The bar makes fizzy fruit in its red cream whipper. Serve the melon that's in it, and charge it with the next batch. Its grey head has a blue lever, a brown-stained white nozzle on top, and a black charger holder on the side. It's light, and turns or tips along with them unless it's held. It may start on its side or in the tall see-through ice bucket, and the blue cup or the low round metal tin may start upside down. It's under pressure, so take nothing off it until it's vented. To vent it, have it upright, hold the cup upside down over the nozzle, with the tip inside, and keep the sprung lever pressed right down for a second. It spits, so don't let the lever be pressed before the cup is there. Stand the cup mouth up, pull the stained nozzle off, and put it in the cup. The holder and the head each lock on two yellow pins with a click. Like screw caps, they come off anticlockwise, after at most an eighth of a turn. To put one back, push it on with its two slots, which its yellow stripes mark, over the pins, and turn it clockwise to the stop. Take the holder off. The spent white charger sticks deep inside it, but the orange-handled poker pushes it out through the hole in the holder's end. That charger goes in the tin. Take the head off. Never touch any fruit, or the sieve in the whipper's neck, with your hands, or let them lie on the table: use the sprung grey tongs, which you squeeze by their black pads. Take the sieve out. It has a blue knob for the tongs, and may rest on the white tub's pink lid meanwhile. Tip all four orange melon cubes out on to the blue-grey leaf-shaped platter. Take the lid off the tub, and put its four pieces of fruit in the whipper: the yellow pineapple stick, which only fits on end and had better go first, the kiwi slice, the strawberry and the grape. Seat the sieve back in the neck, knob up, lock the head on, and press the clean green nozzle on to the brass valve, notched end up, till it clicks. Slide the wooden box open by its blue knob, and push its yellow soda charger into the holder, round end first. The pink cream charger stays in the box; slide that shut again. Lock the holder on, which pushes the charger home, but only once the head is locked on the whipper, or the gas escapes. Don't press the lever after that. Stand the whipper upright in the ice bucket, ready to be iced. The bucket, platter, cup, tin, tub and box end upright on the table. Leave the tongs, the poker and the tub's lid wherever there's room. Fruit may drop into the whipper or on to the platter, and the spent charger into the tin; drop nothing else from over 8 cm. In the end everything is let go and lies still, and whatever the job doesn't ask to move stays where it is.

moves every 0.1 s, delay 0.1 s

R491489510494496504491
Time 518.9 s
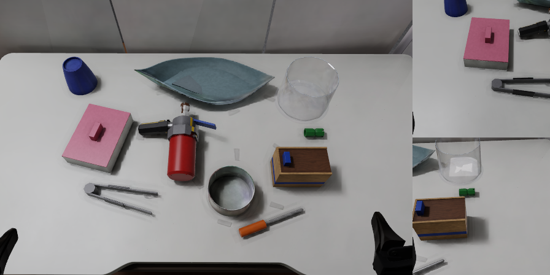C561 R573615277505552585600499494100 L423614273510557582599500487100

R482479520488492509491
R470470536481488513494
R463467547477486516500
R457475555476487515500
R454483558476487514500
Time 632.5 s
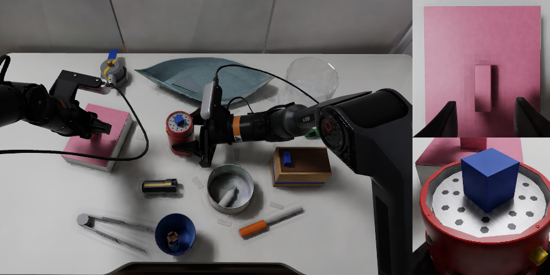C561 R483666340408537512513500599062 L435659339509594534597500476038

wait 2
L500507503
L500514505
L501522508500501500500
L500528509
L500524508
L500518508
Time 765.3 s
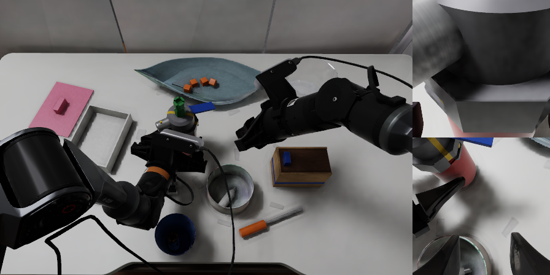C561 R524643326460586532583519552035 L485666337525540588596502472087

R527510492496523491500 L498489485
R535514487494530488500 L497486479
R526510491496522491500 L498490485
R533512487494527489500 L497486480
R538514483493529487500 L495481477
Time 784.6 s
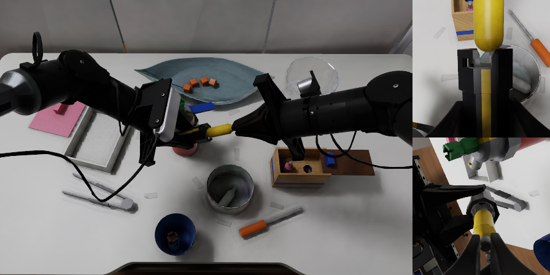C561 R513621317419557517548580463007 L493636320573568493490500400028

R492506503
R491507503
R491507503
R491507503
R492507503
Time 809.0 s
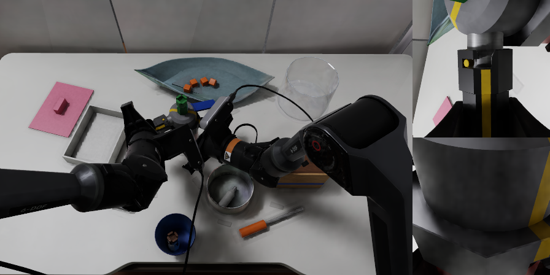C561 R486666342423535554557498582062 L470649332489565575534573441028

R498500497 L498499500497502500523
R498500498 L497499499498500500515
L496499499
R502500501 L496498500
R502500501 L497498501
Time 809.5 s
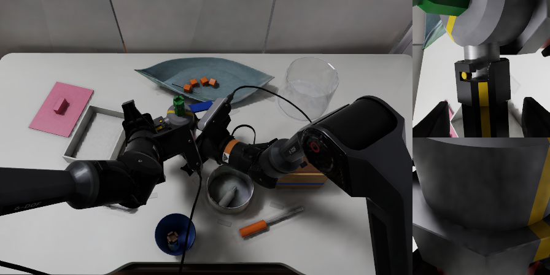C561 R485666341423535553556499583062 L470649332491567574531572438049

R502500502 L498498501
R502500501 L498499501
R502500501
R502500501 L500494493
R502500502 L502488486
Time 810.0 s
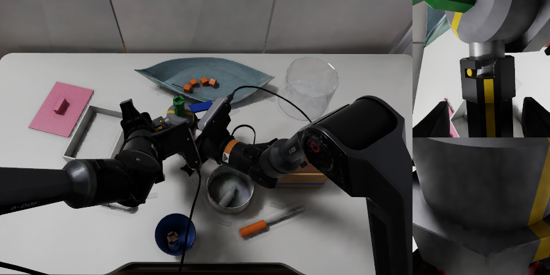C561 R485666341423535553556499583062 L470648332491567573532572438049

R502500502 L501488485498501499500
R501500502 L500491485497502499500
R501500502 L501495490491507492500
R501500502 L504499493485512485500
L507499496486518479500
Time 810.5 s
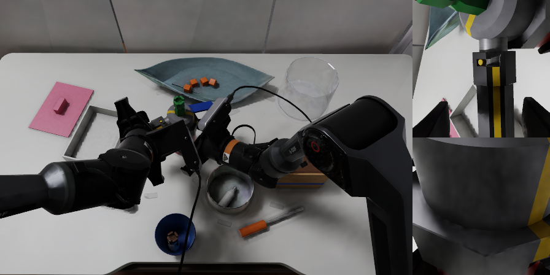C561 R485666341422535553556499583062 L471642328501573569536564432049

L508498498489520476500
L507497498496519477500
L506495499502517478500
L504497499505511483500
L503498498507509487500
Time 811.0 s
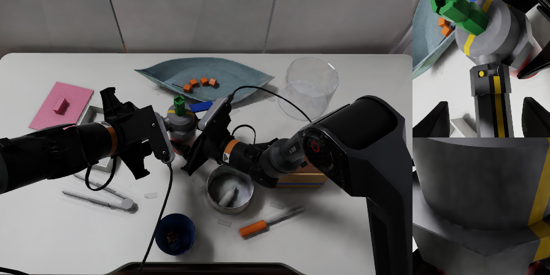C561 R485666341422535553556499583062 L472640329538571560536548420049

L500499498509506490500
L497500498512505490500
L493504497516503493500
L491507495519502495500
L487512493521501501500
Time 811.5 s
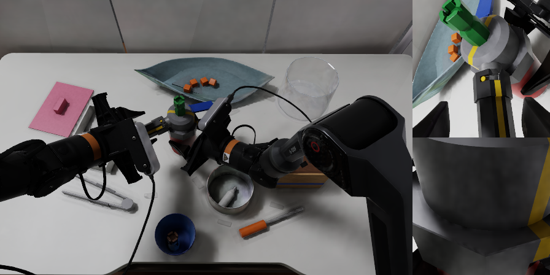C561 R485666341422535553556499583062 L471640328551554567536557426049

L482517491521499506500
L487513493515499506500
L494507495508499504500
L499503497
L501505496
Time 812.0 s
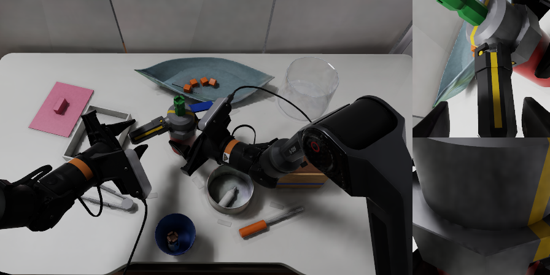C561 R485666341422535553556499583062 L467643327548543577534571439049

L501506496
L501506496
L500505496
L500504497
L500502499
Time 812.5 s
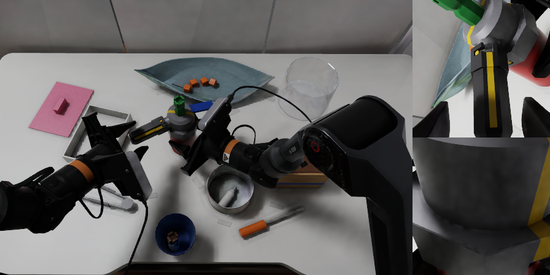C561 R485666341422535553556499583062 L467644326548543576534571438049

hold
hold
hold
L504504506
L508509512499498501500
L510508516
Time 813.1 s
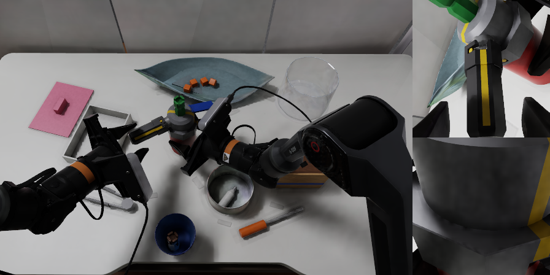C561 R485666341422535553556499583062 L467647326547545575533570437049

L511504518501497500500
L507500513
L505498508
L503496505
L503495504
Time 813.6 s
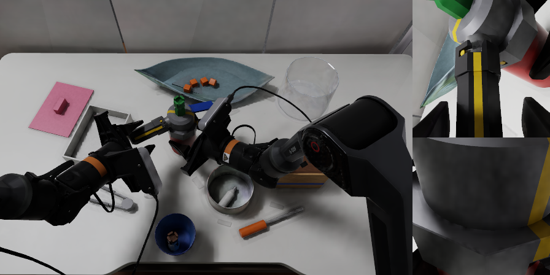C561 R485666341422535553556499583062 L469649330545546577534570438049

L503495504502501499469
L503495504502501499469
L503496503501500500482
L502498502500500500490
L503498501500501500490
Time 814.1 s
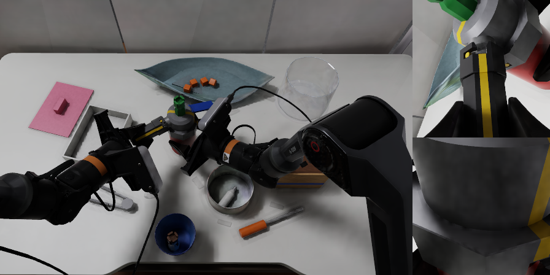C561 R485666341422535553556500583062 L469649331545545577535571438028

L502498501500501500490
L501498501
L501499500
hold
hold
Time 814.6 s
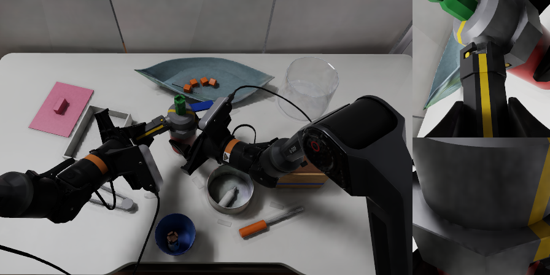C561 R485666342423535553556500583062 L469648331545545577534571438028

hold
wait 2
R500500499500500499531
R500500499500500499531
R500498499501500500521
R499495500
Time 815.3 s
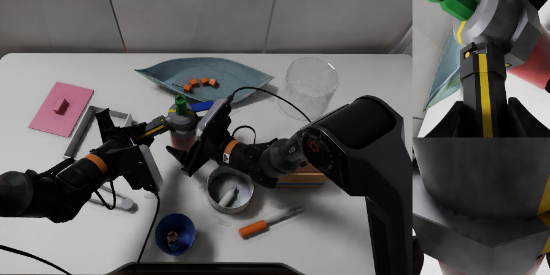C561 R485668341423537552556500583091 L469648331545546577534571438028

R499494501
R499494501
R500495501
R500496500
R500497500
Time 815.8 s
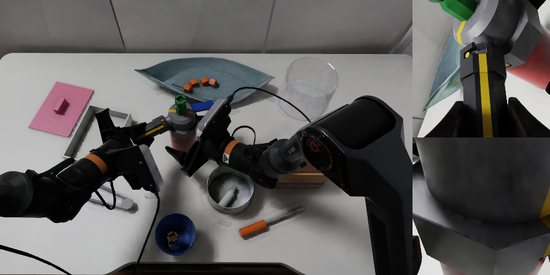C561 R485667341423536553556499583091 L469648331545546577534571438028

R508494495
R516490489
R524483485
R528478484
R532470478504500495500
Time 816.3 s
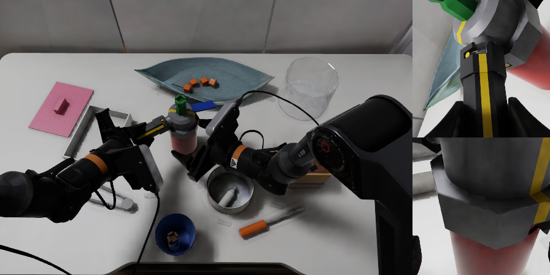C561 R492663336423536553557500582091 L469648331545546577534571438028

R534465471506499491500
R540463466509500486500 L500491500
R546465464511501482500 L500482500
R553468470511505482500 L511474505499501497490
R559470478511509484500 L523466512499501493490
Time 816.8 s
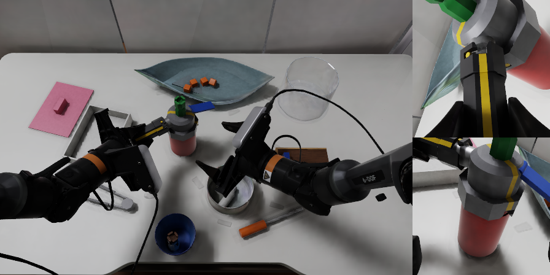C561 R507647322429540558555480581091 L469647329545550574532569435028

R565472489510514488500 L543454522497502488490
R568473495509518490500 L558445527495502483490
R570474502508522493500 L566438531495503483490
R571475506507524495500 L569433533496503483490
R571475509506526498500 L566437533496502488490
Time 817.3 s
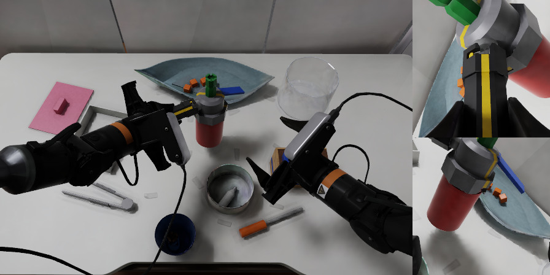C561 R534633320451537579569461561091 L490633337554552566537556426028

R570474511506527499500 L563441532497501491490
R569474512505527501500 L562445531499500494490
R569473513504527502500 L563446531501499496490
R569470514504527505500 L566450532505498499490
R568465515505527505500 L568452533510497501490
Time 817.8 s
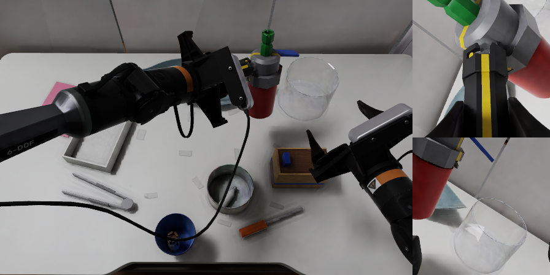C561 R563622325485529595587459527091 L516620349555556562535552422028

R567462516506525505500 L568463532513496502490
R567461516506525505500 L567472530516496502490
R562463512506522507500 L559481525517496502490
R556467509505520506500 L550486521517497501490
R538480505503513505500 L530482513512498499490
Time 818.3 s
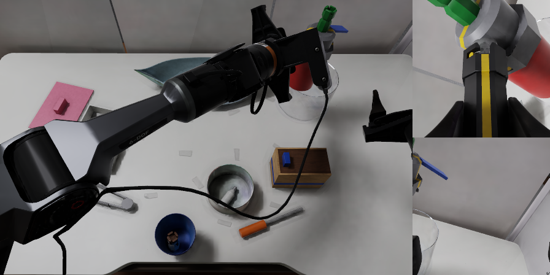C561 R588607331515519597593464493091 L542620360547551572532567433028

R520492504500507502500 L514476508509499496490
R509499502499503502500 L503473505506499495490
R505501502 L500468505505500494490
R505500502 L500465504505500494490
R505500502 L501466504505500494490
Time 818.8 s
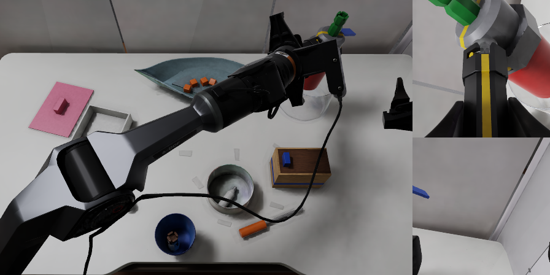C561 R592605331519518596593466488091 L545622362545549575531570435028

R504500502 L501470503505500494490
R502500502 L500478502503501496490
L500486501502501497490
L501493501
hold
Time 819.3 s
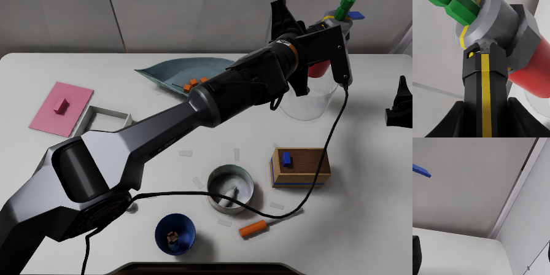C561 R593605332520519596593467487091 L546614362547544576534571438028

hold
L500502501
L500502500
L500502500
L500503500
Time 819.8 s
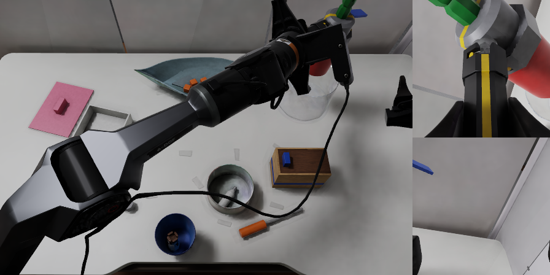C561 R593605332520519596593466487091 L546614362548543576535571438028

L500503500
L500503499
L500503499
L500502500
hold
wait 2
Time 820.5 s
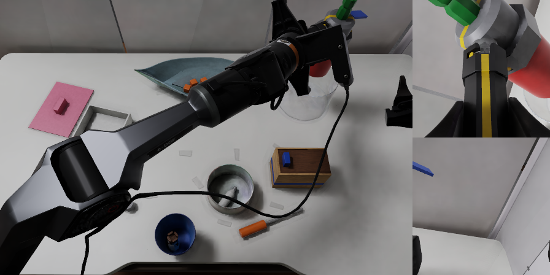C561 R593605332520519596593466487091 L546614362548544576534570438028

hold
L498506495500496499490
L497512490500492497490
L496520487500489496490
L499524483500489496490
L502531486500493497490
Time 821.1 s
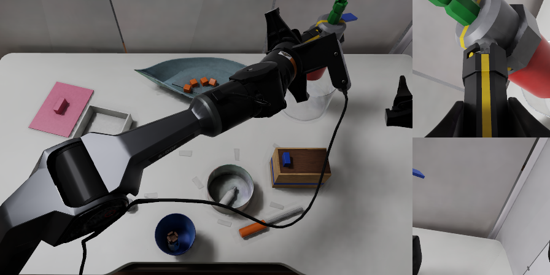C561 R593605332520519596593466487091 L544620360542542580543568441028

L501536491500495499490
L499541497501497500490
L498547501501498501490
L498547501501498502490
L497544501501498503490
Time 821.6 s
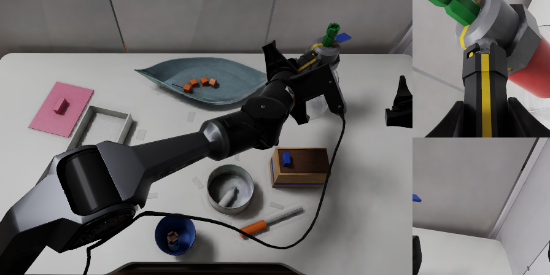C561 R593605332520519596593466487091 L546634357542541581547566442028

L495529502501497503490
L494514502502496503490
L493504503502496502490
L493500503503496502490
L494500503503496502490
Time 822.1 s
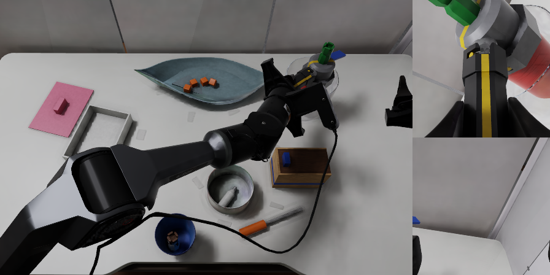C561 R593605332520519596593466487091 L547642357543542580546566440028

L493500503503496502490
L494501502502497502490
L494502501501497502490
L495502501500498502490
L497502500
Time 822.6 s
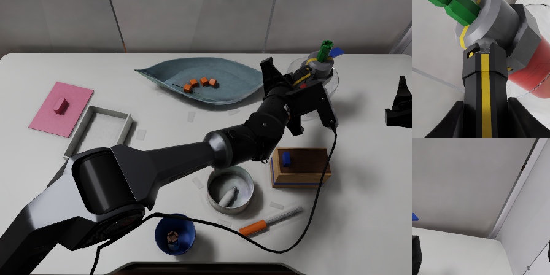C561 R593605332520519596593466487091 L545641357541541582547568443028

hold
hold
hold
hold
hold
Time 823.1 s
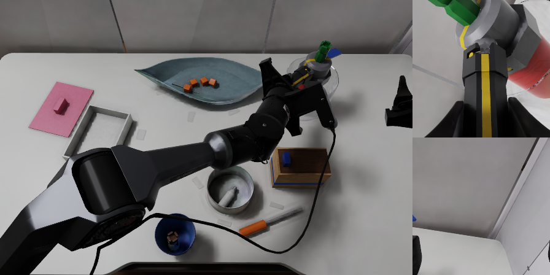C561 R593605332520519596593466487091 L545642357540541582546568443028

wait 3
L500501500
L500502500
L501504500
L501505501
L501506501
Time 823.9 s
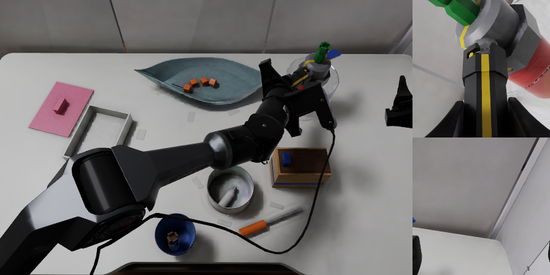C561 R593605332520519596593466487091 L545642357540542581546568443028

L501508501
L501507501
L501507500
L501505500
L501504500
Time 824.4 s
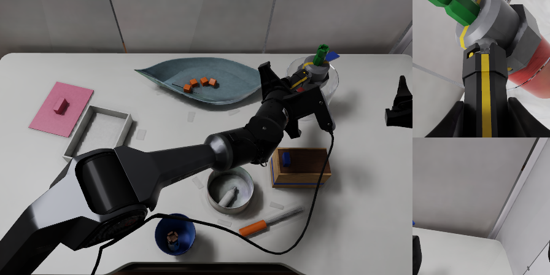C561 R593605332520519596593466487091 L545644357540542582546567443028

L501502500
L501502500
L501502500
L501502500
L501502500
L501502500
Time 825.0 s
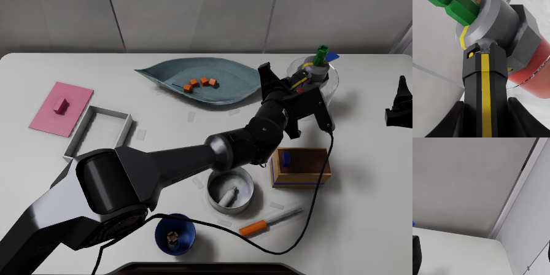C561 R593605332520519596593466487091 L545645357540541582547568443028

hold
hold
L500502500
L501503500
L500505500
L500506500
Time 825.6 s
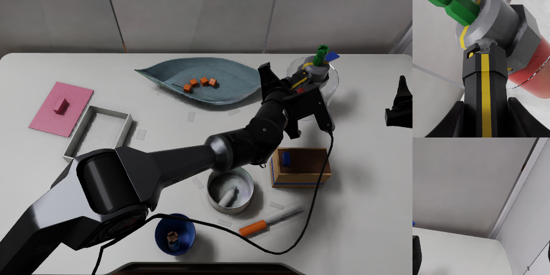C561 R593605332520519596593466487091 L545645357540541582547568443028

L500507500
L500508500
L500509500
L500510500
L500511499
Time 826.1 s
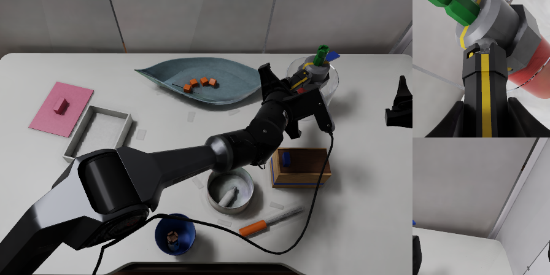C561 R593605332520519596593466487091 L545645358540540582547568444028

L500512499
L499512499
L499511499
L499511499
L499511499
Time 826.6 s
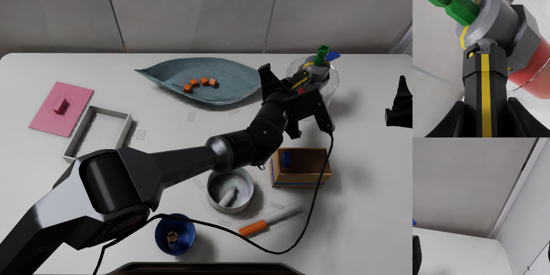C561 R593605332520519596593466487091 L546645358541540582547568444028

L499511499
L499510499
L499510499
L499509499
L499509499
L499508499
L499508499
L499507499
L499507499
L499507500
L499507500
L500500500500500500490
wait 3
L500499500
hold
L500498500500500500514
L500498500500500500507
hold
L499494501
